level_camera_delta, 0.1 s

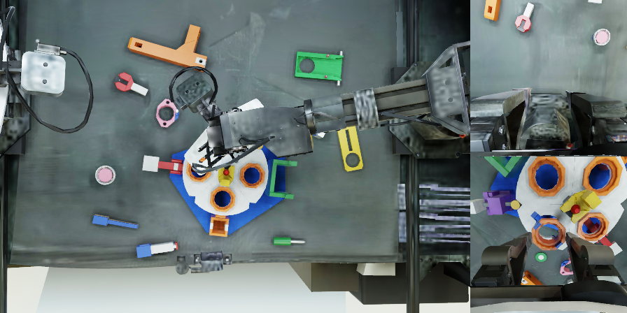R 28 745 45, -1 100 0, -79 -1 -61, 47. L -287 610 115, 9 100 0, 1 0 -100, 39. Camera 852, 6 100 3, 100 -6 0

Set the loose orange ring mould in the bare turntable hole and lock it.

R502506501500500499457 L500500500500500500501
